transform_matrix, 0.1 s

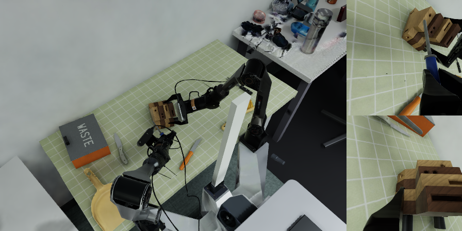R 327 -69 92, 62 58 -52, 76 -30 57, 92. L 205 53 130, 55 -56 -62, -7 -78 63, 16. Camera -321 443 1147, 47 -39 -79, -64 -77 0
right matrix: -0.175 0.764 0.621 0.327 0.755 -0.301 0.583 -0.069 0.632 0.571 -0.524 0.092; gripper: 0.092
left matrix: 0.830 -0.072 0.552 0.205 0.302 -0.775 -0.555 0.053 0.468 0.628 -0.622 0.130; gripper: 0.016

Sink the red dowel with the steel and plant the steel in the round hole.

right matrix: -0.156 0.756 0.635 0.331 0.761 -0.318 0.565 -0.073 0.629 0.572 -0.526 0.092; gripper: 0.093
left matrix: 0.855 0.059 0.516 0.204 0.428 -0.642 -0.636 0.051 0.294 0.764 -0.574 0.167; gripper: 0.000
